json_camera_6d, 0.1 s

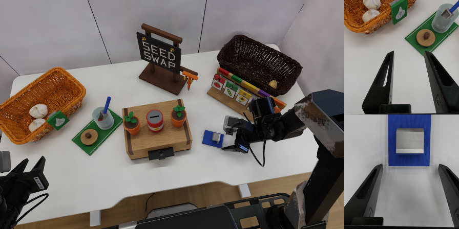R 196 89 775, -56 24 79, 26 -86 45, 71. L -354 122 549, -14 -49 86, 98 -16 7, 39. Camera 757, 0 -46 -89
{"right": {"position": [0.196, 0.089, 0.775], "rotation": [-0.788, -0.457, -0.413, 0.261, -0.855, 0.447], "gripper": 0.071}, "left": {"position": [-0.354, 0.122, 0.549], "rotation": [-0.101, -0.856, -0.507, 0.985, -0.159, 0.072], "gripper": 0.039}}

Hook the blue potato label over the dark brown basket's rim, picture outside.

{"right": {"position": [0.191, 0.093, 0.782], "rotation": [-0.793, -0.453, -0.407, 0.261, -0.856, 0.446], "gripper": 0.072}, "left": {"position": [-0.354, 0.122, 0.550], "rotation": [-0.102, -0.857, -0.505, 0.985, -0.160, 0.072], "gripper": 0.040}}
